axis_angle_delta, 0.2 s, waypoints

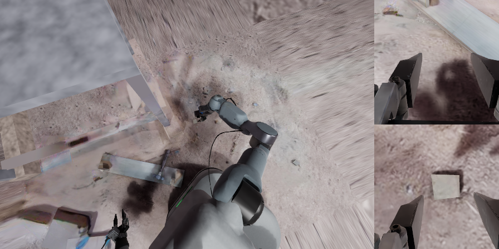R 321 -492 79, 22 31 -92, 82 -58 0, 49. L 290 331 232, 77 -22 -59, -25 -97 2, 47. Camera 181 -208 1170, 15 -17 -97, -77 -64 -1

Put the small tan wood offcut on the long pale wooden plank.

right position: 0.3 0.5 -1.9; rotation: 0.27 -0.56 0.79 0.1; gripper: 5.0
left position: 0.0 0.0 0.0; gripper: 4.6
